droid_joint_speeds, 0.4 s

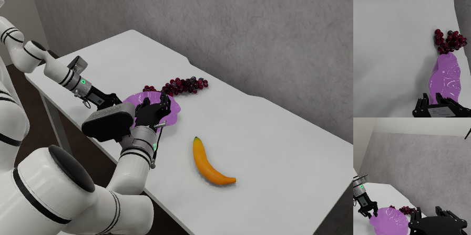R joints 5 63 20 89 -135 -56 -17, 339 -204 284, 72 68 -11, 66 -63 42, 40. L joints -29 -95 159 91 -175 39 20, 373 67 46, 57 -37 -74, 61 -41 68, 24. Camera 16 -672 737, 47 57 -67, 77 -64 0

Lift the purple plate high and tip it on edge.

[0.00, 0.00, 0.00, 0.00, 0.00, 0.00, 0.00, 0.39, -0.08, -0.02, 0.07, -0.11, 0.05, -0.06, -0.16, 1.00]
